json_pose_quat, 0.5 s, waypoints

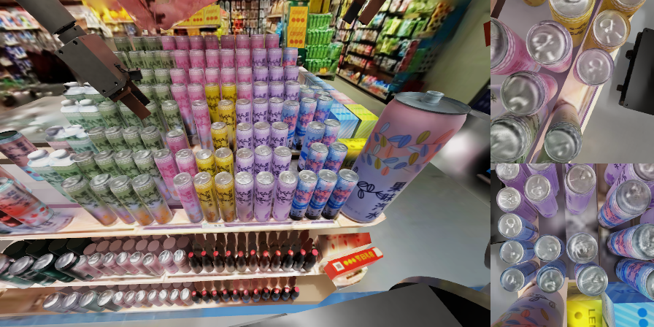R 626 -369 620, 8 40 -91, 98 -18 0, 72. L 590 169 459, 10 -39 -92, -97 -26 0, 72. Base. Head -10 42. Camera 149 -14 616, 75 -12 -65, -17 -99 -1
{"right": {"position": [0.626, -0.369, 0.620], "rotation": [0.133, -0.751, -0.626, -0.162], "gripper": 0.072}, "left": {"position": [0.590, 0.169, 0.459], "rotation": [0.126, 0.777, -0.595, 0.161], "gripper": 0.072}, "base": [0.000, 0.000, 0.000], "head": [-0.175, 0.730]}

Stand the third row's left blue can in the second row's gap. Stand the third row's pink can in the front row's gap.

{"base": [0.025, 0.002, 0.007]}
